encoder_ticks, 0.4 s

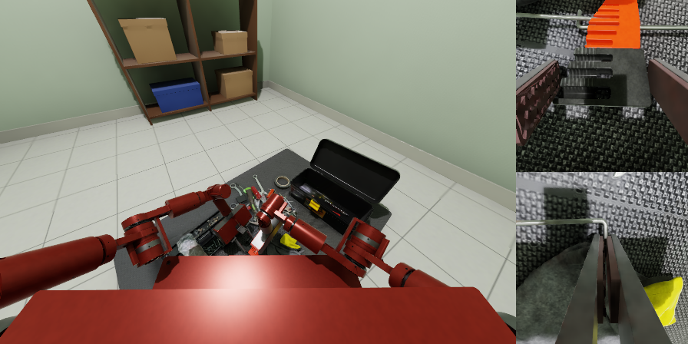R joints 145 -111 -146 -41 21 91 1, 429 -64 27, 17 -15 -97, 74 -63 23, 1. L joints -130 -104 150 -33 -67 70 97, 410 45 28, -36 -44 -82, -78 63 1, 59. Torso joints 11. Base. Camera 112 1 794, 71 -1 -71, -1 -100 0
3698,790,385,1579,2291,3081,2058,1,567,867,3750,1672,1287,2842,3156,59,11,0,0,2048

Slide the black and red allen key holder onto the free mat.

3694,795,387,1569,2297,3084,2054,0,575,868,3732,1646,1314,2858,3142,19,11,0,0,2048
